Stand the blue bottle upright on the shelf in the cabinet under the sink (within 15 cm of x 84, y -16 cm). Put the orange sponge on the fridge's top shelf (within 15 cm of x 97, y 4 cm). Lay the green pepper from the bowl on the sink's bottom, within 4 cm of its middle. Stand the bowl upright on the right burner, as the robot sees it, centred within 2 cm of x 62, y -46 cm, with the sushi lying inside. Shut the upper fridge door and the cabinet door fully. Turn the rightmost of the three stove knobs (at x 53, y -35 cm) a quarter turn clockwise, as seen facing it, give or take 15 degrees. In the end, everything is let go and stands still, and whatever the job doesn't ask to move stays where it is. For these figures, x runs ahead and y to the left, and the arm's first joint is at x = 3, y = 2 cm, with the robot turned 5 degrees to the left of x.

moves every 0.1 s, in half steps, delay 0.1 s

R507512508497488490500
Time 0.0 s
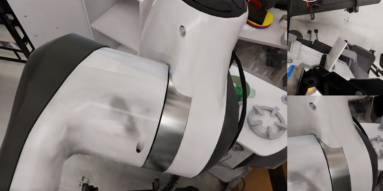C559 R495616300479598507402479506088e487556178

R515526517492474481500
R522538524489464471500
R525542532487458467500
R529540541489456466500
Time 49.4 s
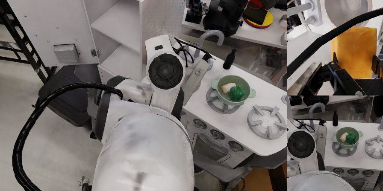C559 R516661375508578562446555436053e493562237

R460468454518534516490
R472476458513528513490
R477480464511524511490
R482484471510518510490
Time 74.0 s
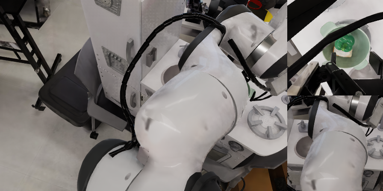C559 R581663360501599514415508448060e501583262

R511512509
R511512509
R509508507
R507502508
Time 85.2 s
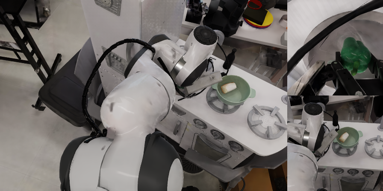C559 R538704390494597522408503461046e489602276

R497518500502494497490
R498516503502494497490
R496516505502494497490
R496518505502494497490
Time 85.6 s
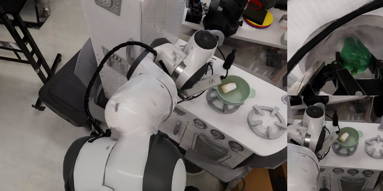C559 R538707390493597522408502461046e490603276

R498514506502494497490
R498508506504494495490
R498502506504494495490
R499500504502494497490
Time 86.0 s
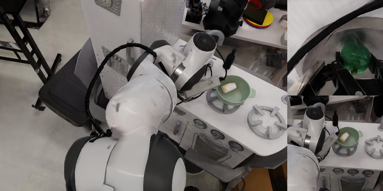C559 R538709390493597522408502461046e490604276

R498500503502494497490
R498500503502494497490
hold
hold
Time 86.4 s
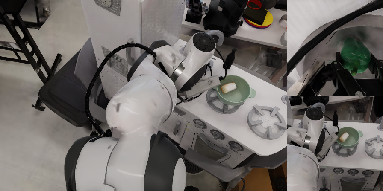C559 R538709391494597523409503460046e490604276

hold
R498500496
R498500496
R498500496
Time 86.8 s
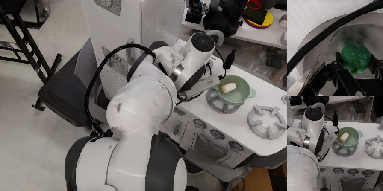C559 R538709391494597523409505459046e491604276

R496500495
R498500496
R498500496
R498500496
R498500496
R498500496
R498500496
R498500496
R498500496
R498500496
R498500496
hold
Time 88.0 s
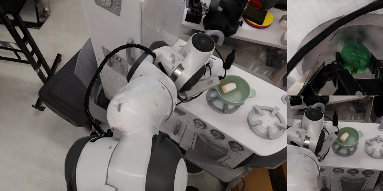C559 R537709391494597523409504459046e491604276

hold
hold
hold
hold
R500500500500500500518
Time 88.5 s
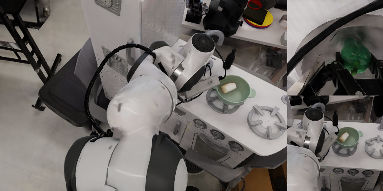C559 R537709391494597523409504459046e491604276

R500500500500500500518
R500500500500500500518
R502498501500500500511
R502494504
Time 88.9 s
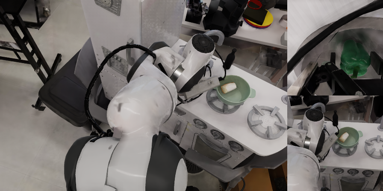C559 R537710390494597522409504459062e491604276

R499494504
R499494504
R500494503
R502496504
R503498502
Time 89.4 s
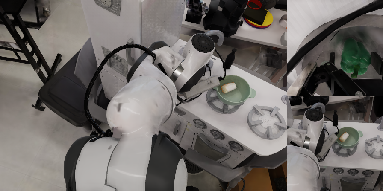C559 R537710390494597523409504459064e491603276

hold
hold
R501456498
R498412496
R496370492
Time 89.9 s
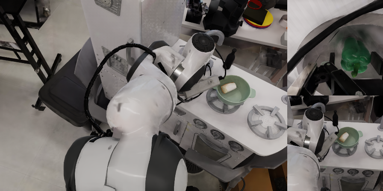C559 R537708391494597523409504459064e490602275

R491346488
R488340483
R487348477
R492362471
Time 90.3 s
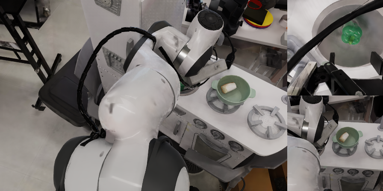C559 R537685391494597524410505457064e489593271

R499376466497504498500
R518402451494502495494
R536424437492500491494
R552456427489498489488
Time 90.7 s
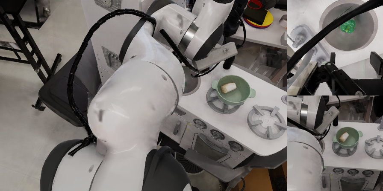C559 R538665387495597523410506456060e489585265

R560480420489496489492
R559496421489494489494
R557502423489492489492
R557502423490490487492
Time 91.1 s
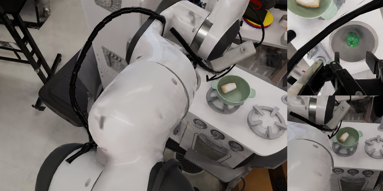C559 R549661377501598518412509454048e490580261

R559500424490490487494e509468466
R559500424490490487492e509468466
R557500430491490488492
R552500439494490488495
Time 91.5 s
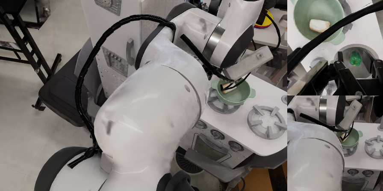C559 R559661366507599511414511449036e491577258

R541502454497492490500
R529514472501494493500
R518524486501496496500
R515530494
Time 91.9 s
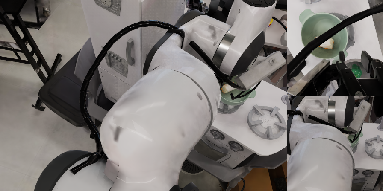C559 R565661359510599507417512446034e492574255

R514530498
R514528501504498495500
R515528504504498495500
R515528507504498495500
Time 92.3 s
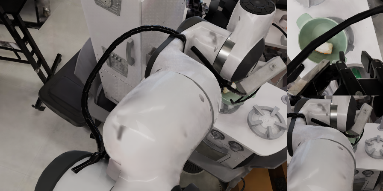C559 R566664357510599507417512445034e492574255

R514528508
R515526509
R513520510
R510516513
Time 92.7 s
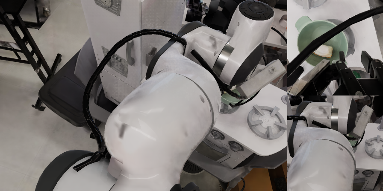C559 R567667356511599506418513445034e492575256

R507512513
R507510513
R507510513
R507510513
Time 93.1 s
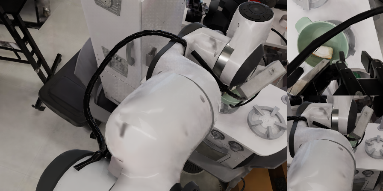C559 R567667356511599507418513445034e492575256

R506510512
R503508510
R501504506
R499500504
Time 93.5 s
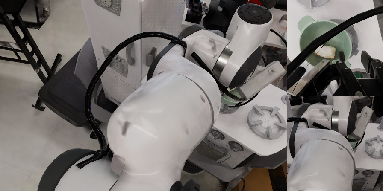C559 R568669357513599508418515445034e492575256

R498496503
R498496503
R499496502
R499496502
R499496502
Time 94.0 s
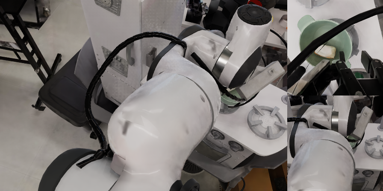C559 R568669358512599508418515445034e492576257

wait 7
R503524500
R504542501
R506556502
R508552503
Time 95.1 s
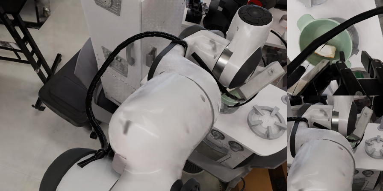C559 R568670358511599509418514445034e493576257

R509552505
R508546503
R506540505
R506536505
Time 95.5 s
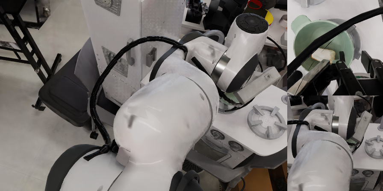C559 R569676358511599508418514445034e493578259

R505532504
R505530504
R505530504
R506530502
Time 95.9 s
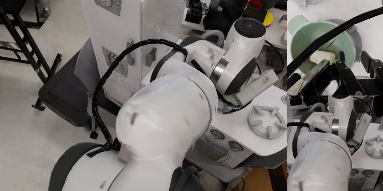C559 R569679358511599508418514445034e494580261

R506526502
R504520501
R503514502
R503512502
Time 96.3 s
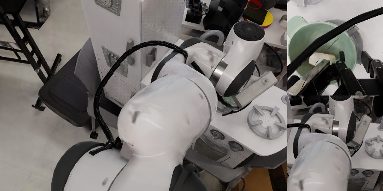C559 R570682359511599508418514445034e494581261

R502510501
R502510501
R502510501
R501508498
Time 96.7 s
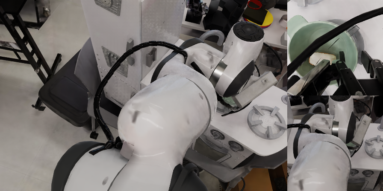C559 R570682359512599508418514445034e494581262

R501506498
hold
hold
hold
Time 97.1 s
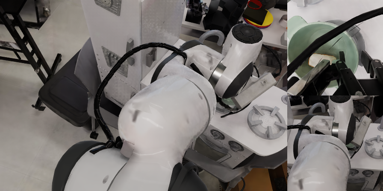C559 R570684359512599508418515445034e494581262

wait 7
R498498499500500500466
R498498499500500500466
R498498499500500500469
R498498499500500500479
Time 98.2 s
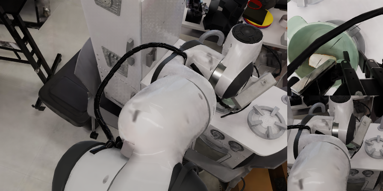C559 R570684359512599508418515445016e494581262

R498498499500500500489
R498498499500500500495
hold
hold
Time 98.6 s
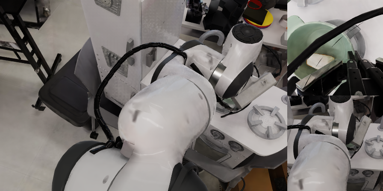C559 R570683359512599508418515445005e494581262

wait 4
R498474499
R500450497
R519442482
R537442463
R560460443
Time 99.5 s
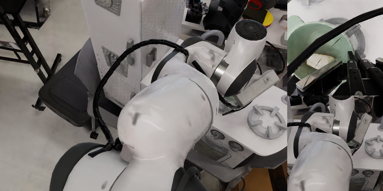C559 R571678359512599511418516445005e494579260

R574480428493500499496
R576494425493500499496
R577502423493500499496
R575502427494500498496
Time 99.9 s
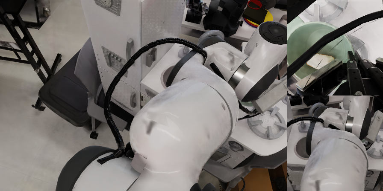C559 R581675351512599511418516446005e497577257

R573500432
R573498435
R571498438
R566498445
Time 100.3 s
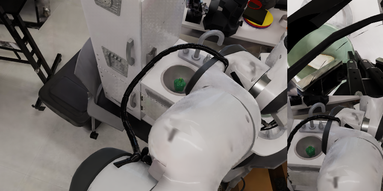C559 R591675341512599509417515445005e501576255

R547498463
R535510474
R527520485
R523526487
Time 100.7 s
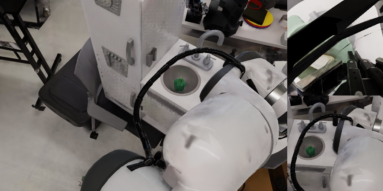C559 R598676334512599508418514445005e504576253

R521528493
R517530498
R515530504
R514530508
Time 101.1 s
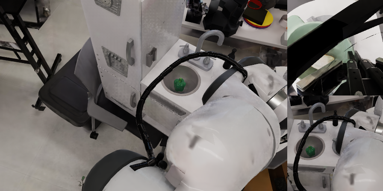C559 R599678332512599508418514445005e504576253

R514530508
R515530509
R517524508
R515518507
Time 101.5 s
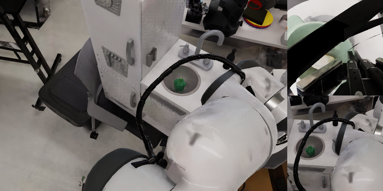C559 R599681332512599508418514445005e505577254

R515512507
R515510507
R515508507
R515508507
R514508508
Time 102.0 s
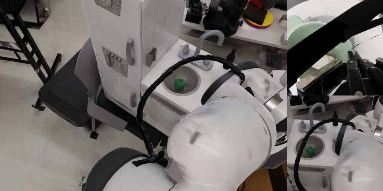C559 R599682332512599508418514445005e505577255

R511506509
R508502509
R507498508
R504498505
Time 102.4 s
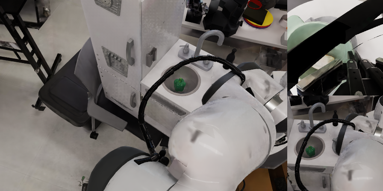C559 R600683333513599509418515445005e505578255

hold
hold
hold
R497500498
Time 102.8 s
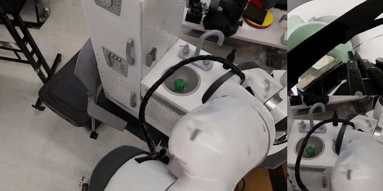C559 R601683334513599509418516445005e506579256

R497500498
R495500496
R495500496
R497500498
R497498498
R497498498
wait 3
R498500499500500500531
R498500499500500500531
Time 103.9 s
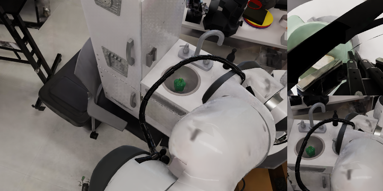C559 R601683333513599508418515445006e506579256

R498500499500500500529
R498498499500500500519
R498498499500500500510
hold
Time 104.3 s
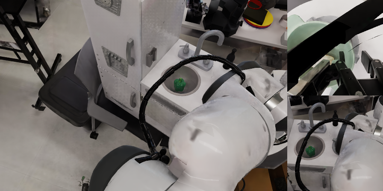C559 R601684333513599508418515445035e506579256

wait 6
R494456495
R487412490
R483372486
R481346482
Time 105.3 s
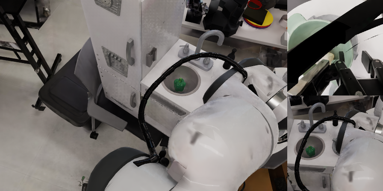C559 R600678333512599509418515445035e505576254

R485384486
R491432488
R499478492
R505506494494502495500
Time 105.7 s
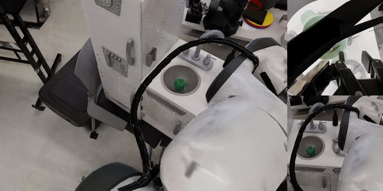C559 R597660332510599511418515444035e502570247

R506514495494502495500
R506514495494502495500
R508510496494502495500
R507506498
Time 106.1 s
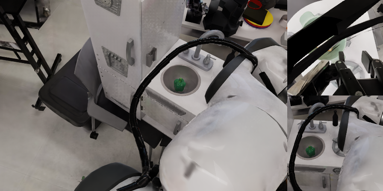C559 R597661331511599509418514444035e502570247

R507502501
R506498502
R505496504
R505494504
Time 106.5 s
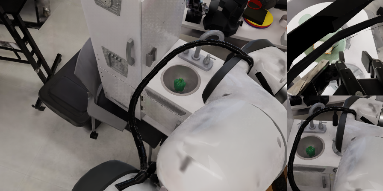C559 R597662331512599507418514445035e502570248

R504496505
R504496505
R502498504
hold
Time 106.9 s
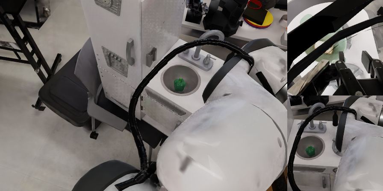C559 R598661331512599508418515445035e502570247

hold
hold
hold
hold
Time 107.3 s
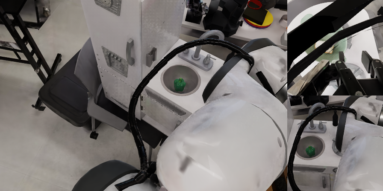C559 R598661331513599508418515445035e502570248

hold
hold
hold
hold
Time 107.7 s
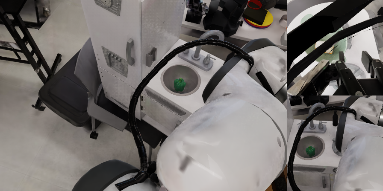C559 R598661331513599508418515445035e502570248

hold
hold
hold
hold
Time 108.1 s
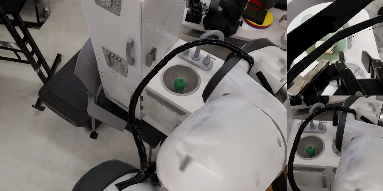C559 R598661331513599508418515445035e502570248

done
